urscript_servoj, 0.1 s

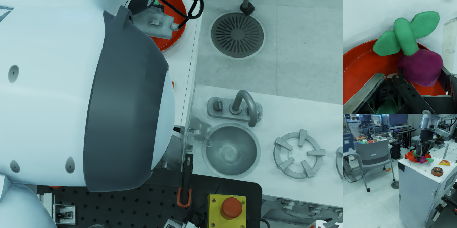R joints -5 21 7 -120 14 139 -16, 573 54 427, -3 21 -98, -13 97 21, 51. Camera 82 -135 1210, 38 7 -92, 17 -98 0
servoj([-0.0803, 0.3591, 0.1140, -2.0993, 0.2437, 2.4199, -0.2875])
rq_move(108)

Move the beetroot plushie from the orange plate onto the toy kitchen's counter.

servoj([-0.0808, 0.3490, 0.1144, -2.1155, 0.2469, 2.4263, -0.2905])
rq_move(226)
